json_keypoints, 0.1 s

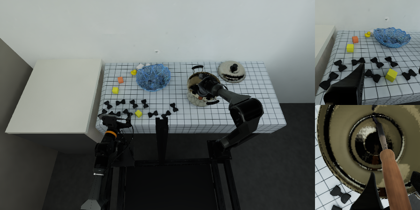R 314 -225 132, 30 -16 -94, -48 -87 0, 61. L 178 257 174, 92 -20 -35, -18 -98 9, 100. Camera -197 43 1008, 46 1 -89, -3 -100 -2
{"right": {"points": [278.2, -205.5, 245.0, 333.5, -189.8, 132.1, 294.1, -260.7, 132.1]}, "left": {"points": [67.9, 280.7, 216.2, 167.3, 198.2, 180.0, 188.3, 315.6, 168.6]}}

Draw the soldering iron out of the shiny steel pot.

{"right": {"points": [280.1, -207.3, 237.2, 335.0, -192.1, 124.3, 296.4, -261.8, 124.2]}}
